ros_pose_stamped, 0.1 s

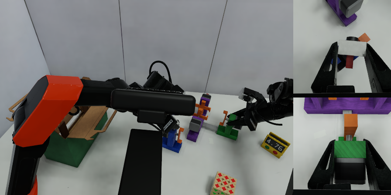R 389 -283 78, 24 73 -64, 95 -32 0, 36. L 298 -61 127, 39 -56 -73, -82 -58 1, 34. Camera -154 -37 593, 77 10 -63, 13 -99 0
right_pose: {position: {x: 0.3892, y: -0.2833, z: 0.0777}, orientation: {x: -0.736, y: -0.527, z: -0.343, w: 0.249}}
right_gripper: {position: 0.0361}
left_pose: {position: {x: 0.2976, y: -0.0610, z: 0.1265}, orientation: {x: 0.827, y: -0.426, z: 0.323, w: 0.174}}
left_gripper: {position: 0.0341}

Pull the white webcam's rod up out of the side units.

right_pose: {position: {x: 0.3806, y: -0.3044, z: 0.0777}, orientation: {x: -0.738, y: -0.522, z: -0.347, w: 0.250}}
right_gripper: {position: 0.0000}
left_pose: {position: {x: 0.2985, y: -0.0609, z: 0.1297}, orientation: {x: 0.827, y: -0.422, z: 0.328, w: 0.175}}
left_gripper: {position: 0.0000}
